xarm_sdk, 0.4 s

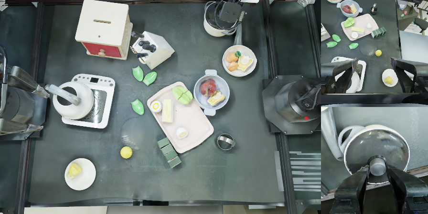R 321 -242 82, 2 1 -100, 28 96 2, 24. L -63 221 313, -15 -67 -73, -98 1 19, 59. Camera -141 -11 708, 20 -1 -98, -2 -100 1
right.set_servo_cartesian([321.0, -241.6, 81.6, 179.0, 0.9, 163.6])
right.set_gripper_position(352)
left.set_servo_cartesian([-62.8, 220.8, 312.8, 165.4, -40.9, -81.1])
left.set_gripper_position(850)

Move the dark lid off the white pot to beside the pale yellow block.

right.set_servo_cartesian([321.5, -221.0, 120.3, 179.7, 0.4, 166.5])
right.set_gripper_position(176)
left.set_servo_cartesian([-63.4, 219.7, 321.4, 165.5, -41.2, -80.9])
